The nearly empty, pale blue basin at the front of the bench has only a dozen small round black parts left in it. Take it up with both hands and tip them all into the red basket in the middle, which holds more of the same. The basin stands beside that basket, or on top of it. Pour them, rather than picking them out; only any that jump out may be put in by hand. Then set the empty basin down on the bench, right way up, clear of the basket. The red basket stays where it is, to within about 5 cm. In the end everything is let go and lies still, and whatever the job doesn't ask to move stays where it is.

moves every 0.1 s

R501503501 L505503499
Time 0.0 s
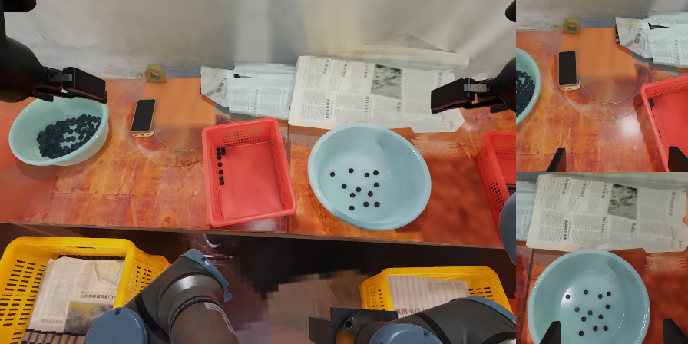C563 R579588321504588547600497496087 L423584328500588548600503494088

R503505502500499501500 L511506498500499499500
R507513505500498502500 L526514496501498498500
R511521508500496503500 L540522493501496498500
R516531512500495504491 L559532490502494497491
R520539514500493505491 L574541487502493496491
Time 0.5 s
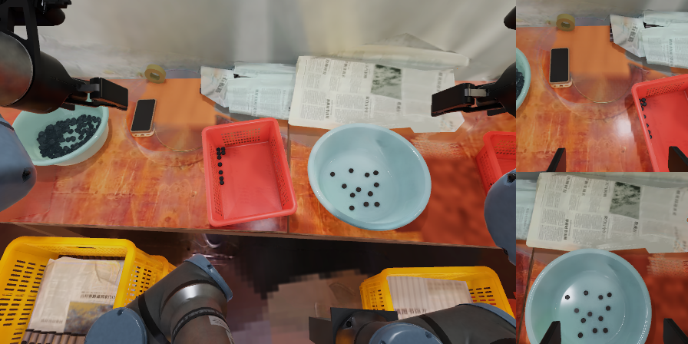C563 R581593323501588547600500498087 L432589327501588548600501497088

R523545517500492506485 L585548485503492495486
R525549518501491506485 L592552483503491494486
R527551518501491507486 L595555482503490493487
R527553518501491507488 L597556482503490493489
R528554518501490507487 L598557481503489493487
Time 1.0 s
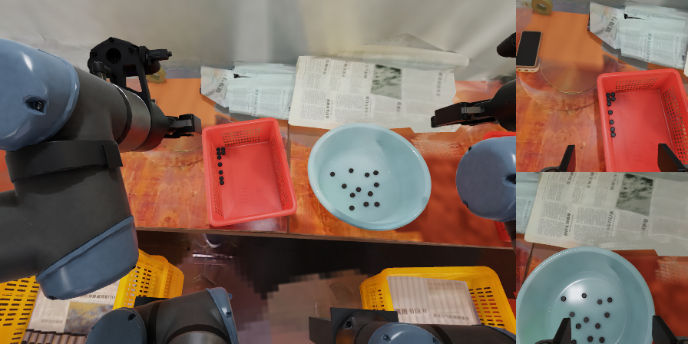C563 R588606328492588547600506506072 L456603323501586550600496505074

R527555518501490508489 L599558481504489493488
R527556518500490508486 L599559481504489493486
R527557518500489508488 L599560481504488492488
R527557518500489509486 L598561481504488492485
R527558518501489509487 L597562481504488492487
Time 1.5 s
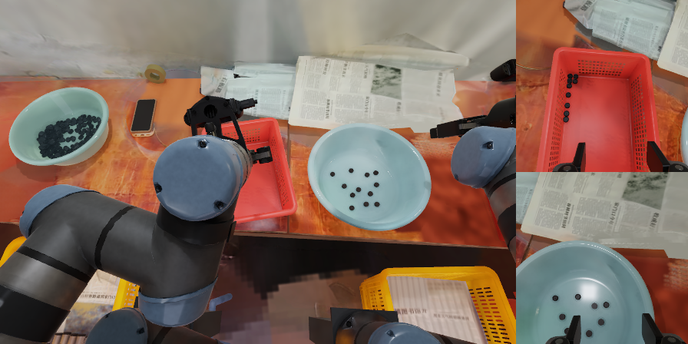C563 R597624334479587545597515518055 L488622317501584554597487518056

R526559518501488509491 L596563481504487492492
R526561517501488509493 L596564480504487491493
R525562517501487510500 L594566481505486491500
R525563517501487510500 L593567481505486491500
R523557516501487510500 L584562483505486491500
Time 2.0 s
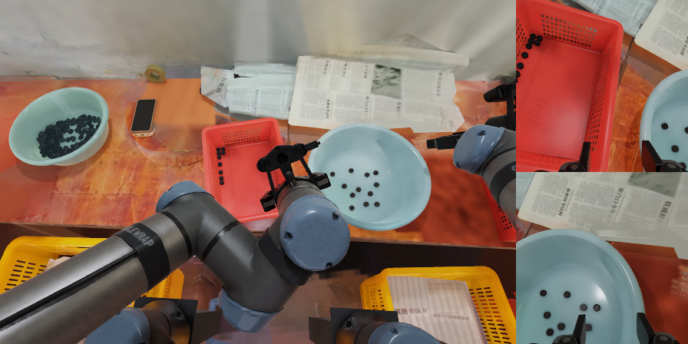C563 R604643339465584542592524530048 L517642312501582557592477531048

R521553514501488509500 L575557485504487491500
R516542511501491508500 L558545488504490493500
R512533508501493506500 L544535491503492494500
R508521505501495504500 L528523494502495496500
R505512503500497502500 L517513496501497498500
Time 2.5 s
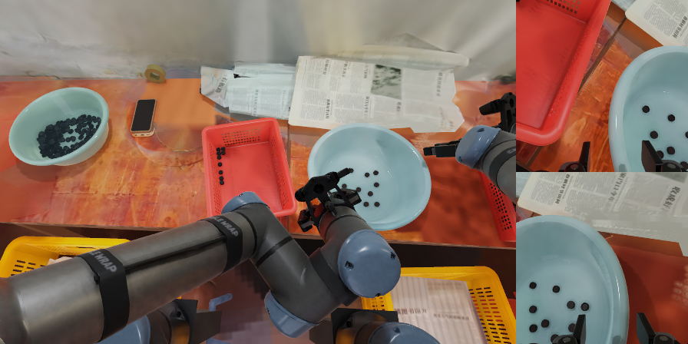C563 R609655342455580539587530539048 L533655308501580560587470539048

R503506502 L509507498
R501503501 L505503499
L503501500
hold
hold
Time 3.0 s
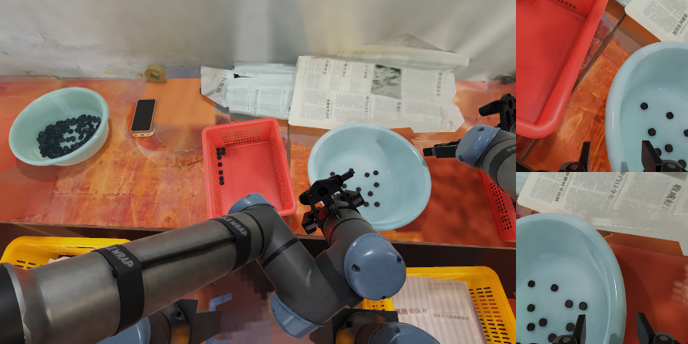C563 R609656342454580538586531540048 L535656308500580560586469540048

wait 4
R499505502 L500505504
R497509505 L502510507
R491522511 L503522517
R485533516 L504533525
R481539518 L504538529
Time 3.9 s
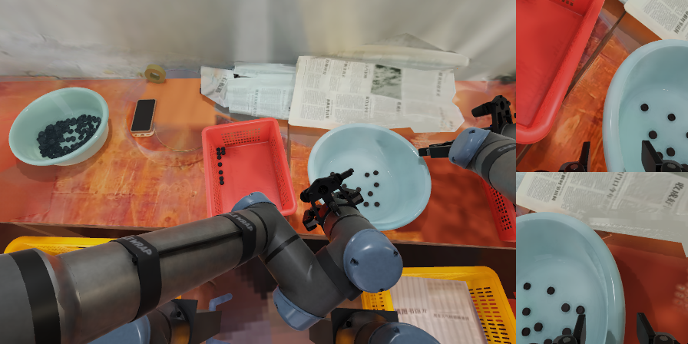C563 R608660345454580538586531540048 L536660311500580560586469540048

R480541518 L503540531
R482534515500500500460 L502534526500500500460
R485527512500500500460 L501527521500500500460
R490518507500500500460 L500517513500500500460
R494511504 L500510508
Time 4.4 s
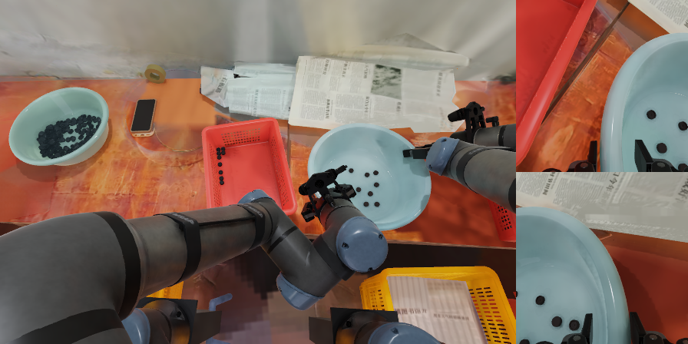C563 R603669349454580538586531540028 L537670318500580560586470540029

R497506502500500500464 L500505504500500500464
R498503501500500500479 L500503502500500500478
R500502500500500500492 L499502501500500500492
R500502500500500500492 L498502501500500500492
R500502499500500500492 L498501501500500500492
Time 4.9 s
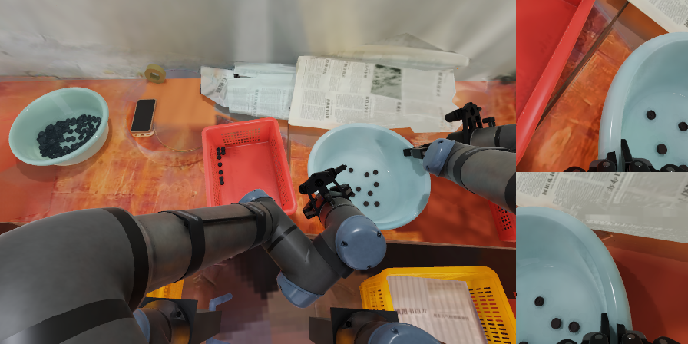C563 R602670350453580538586531540008 L537670319501580560586469540008

R500502499 L498501500
R500502499
R501502499
R501502498
R501502498
R501502498
R501502498
R501496498 L499495499
R500490498 L499489499
R497473498 L496472499
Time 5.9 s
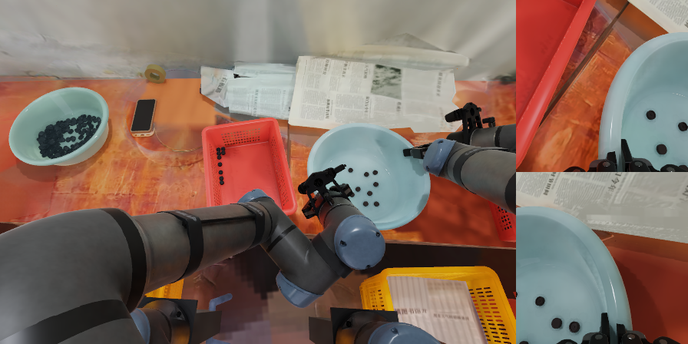C563 R602670350453580538586531540008 L537670319501580560586469540008

R495457499 L493456500
R484437498499502499492 L481438502499501499492
R474425496499504499492 L470426504499503499492
R462423488496510498492 L452424509496509498492
R453425480493515497492 L439426514493515497492
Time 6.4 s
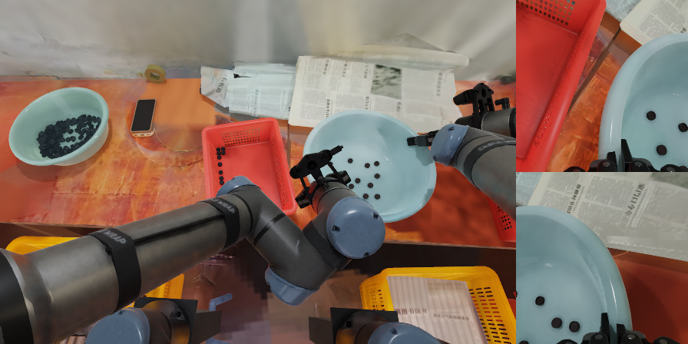C563 R598655349454580538587531538008 L532654320502580559587469539008

R444435471490521496492 L426436519490520497492
R437444465488525496492 L418444523488525496492
R429454460487527497492 L412454525487527496492
R422461458486528497492 L409460526486528496492
R416469458485528498492 L407467525485528496492
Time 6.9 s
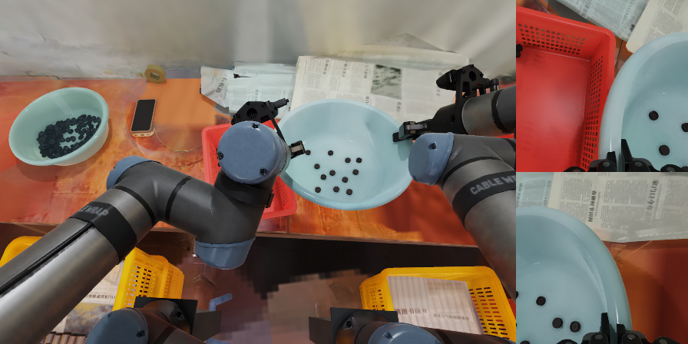C563 R579637340467587537594531513008 L508637328516587546593471522008

R411474458484527499492 L405472524485527497492
R406479461484525500492 L405476522485525497492
R403483463484523500492 L404479519485522498492
R400487468484519501492 L403483515484519499492
R399489471484516501492 L403485511484516500492
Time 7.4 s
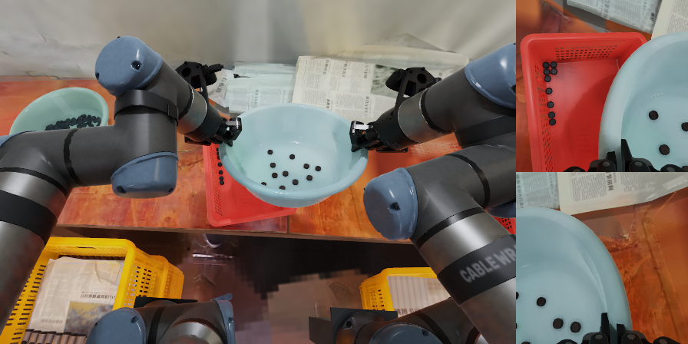C563 R551630329476593529594530482008 L478631335527593525596472502008

R406491477485512501492 L410489507485512500492
R413493482486508502492 L417492503486509500492
R431496487489505501492 L434494501489505500492
R447497491491503501492 L449496499492503501492
R466498494494502501492 L467497499495502501492
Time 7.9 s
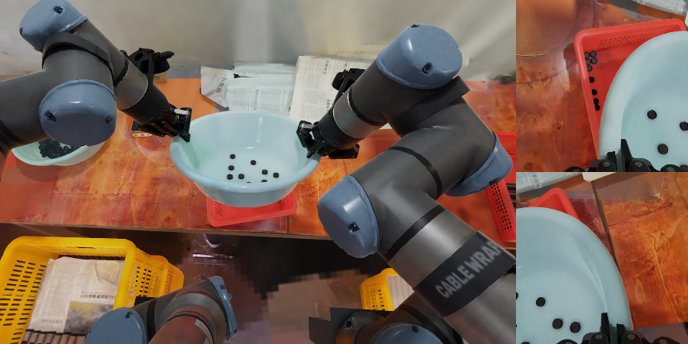C563 R524628324477596517591527468008 L452629337528596507596472496008

R480499496497501501492 L481497499497501501492
R489499498 L490498499
R495499499 L496498500
R498499499 L498498500
hold
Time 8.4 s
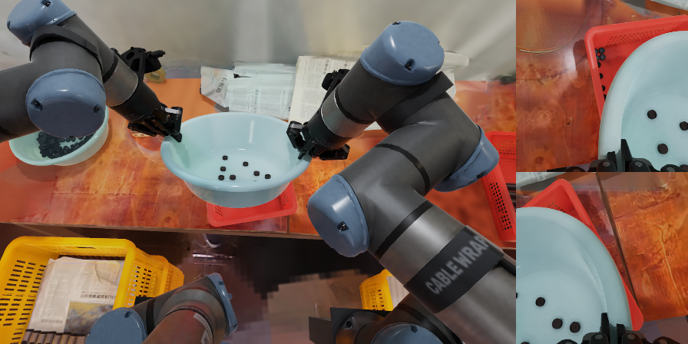C563 R520628323477596516590527467008 L449628337527596505596473496008

hold
hold
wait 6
R500501500497500500492 L500500499497500500492
R500500499494500500492 L500500499495500500492
R499500498487500502492 L500500497487500502492
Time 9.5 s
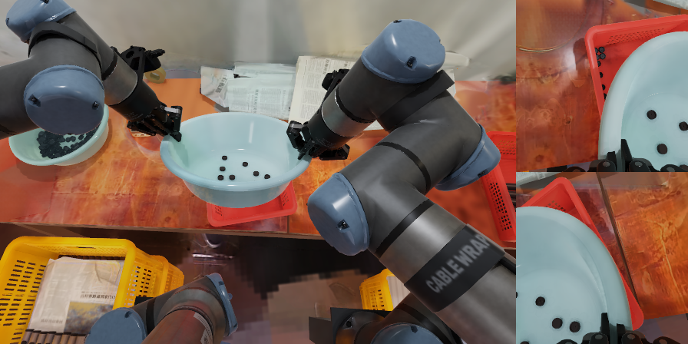C563 R520628323476596514590527467008 L449628337527596504596473496008

R499499497481500503492 L499500496481500503492
R498498495472500505492 L498498495472500505492
R497496494465500507492 L497497494465500507492
R497495494460500508492 L497496493460500508492
R497493494457500508492 L497495493457500509492
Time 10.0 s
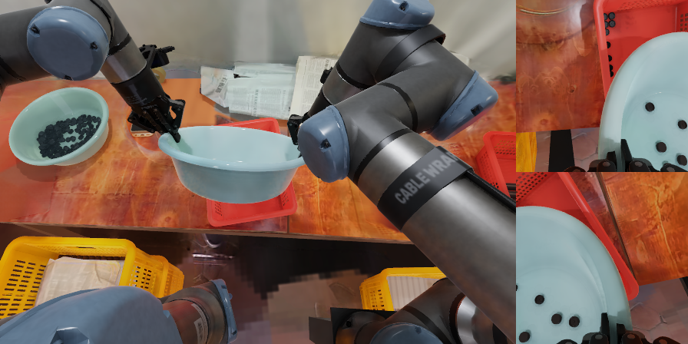C563 R519628321472595489589522461008 L448627336523595480597477503008

R498492497455501509492 L498493495455500509492
R498491499455501509492 L498492498454501509492
R499490504454501509492 L500491502454501509492
R500489508454501509492 L501491506454501509492
R501489513456501509492 L502491511455501509492
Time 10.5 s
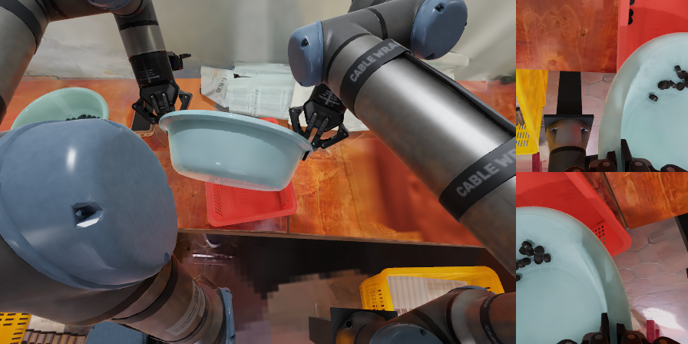C563 R519625321463574444588508453008 L448625335514574435599491511008

R502489517457501509492 L502491515456500508492
R503491520459501508492 L503493518458500508492
R503494522461501508492 L503495520460500507492
R504497523464501507492 L504498521463501507492
R504500523466500507492 L504501522465501507492
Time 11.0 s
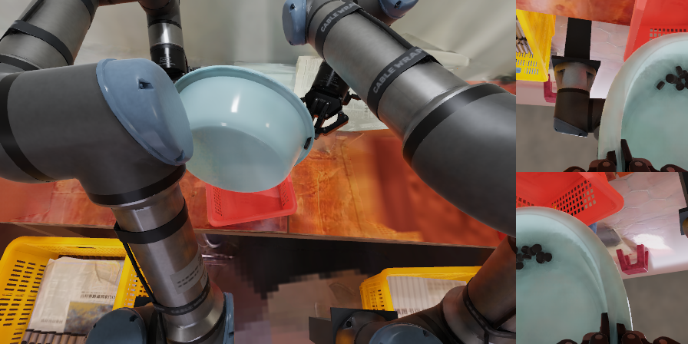C563 R520623326458541419587495452008 L449623340509541409599505512008

R504503522470500506492 L504503521469501506492
R503505521473500505492 L503505520472501505492
R503505517479500504492 L503505516478500504492
R502505514484500503492 L502505513483500503492
R501504509490500502492 L501504508489500502492
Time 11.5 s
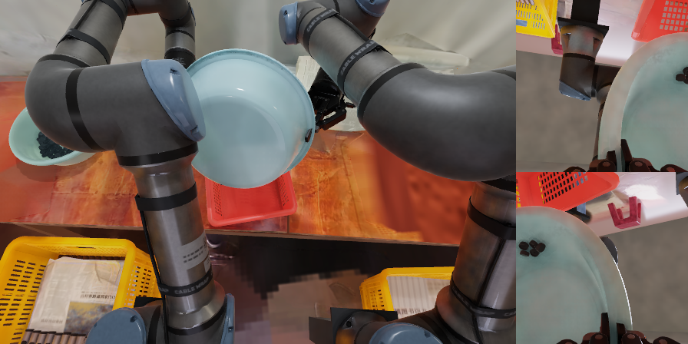C563 R521624332456516412588487454008 L450624346507516402599513509008

R501502506494500501492 L501502505494500501492
R500502503497500500492 L500501502496500501492
L500501501
hold
hold
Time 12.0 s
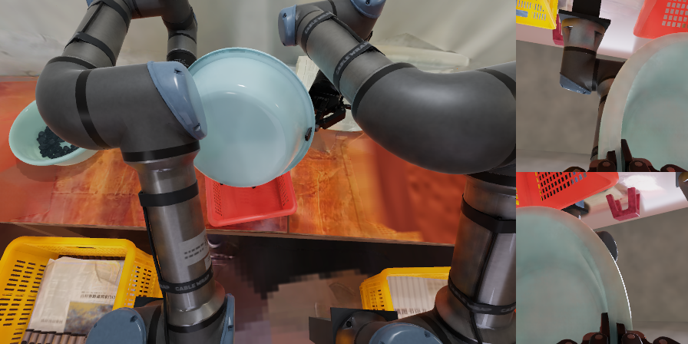C563 R521625333456512411588486455008 L450625347507512401599514509008

hold
hold
hold
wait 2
R500499499503500500492 L500499499504500499492
R500499498506500499492 L500499498507500498492
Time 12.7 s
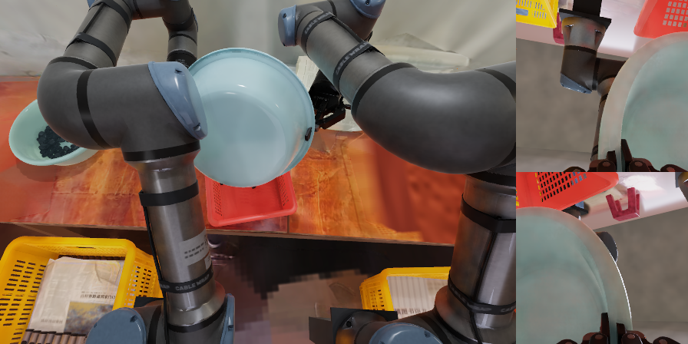C563 R521625333456513411588486455008 L450625347507512401599514509008

R502497496515500498492 L502498496516500497492
R504496494524500496492 L504496495524500495492
R511496493535500494492 L511497493535500493492
R518496492544500492492 L518497493544500492492
R528498492550500491492 L529499493551500490492
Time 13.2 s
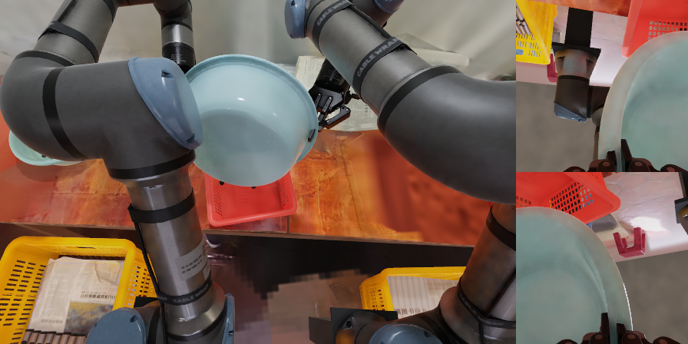C563 R523625331458539418588494452008 L452624345509538408599506512008

R537499493554500490492 L537500494555500490492
R548501496556500490492 L548502496557500489492
R557502498557501489492 L557503498558500489492
R567503500558501489492 L568504500558501489492
R575504501558501489492 L576504501559501489492
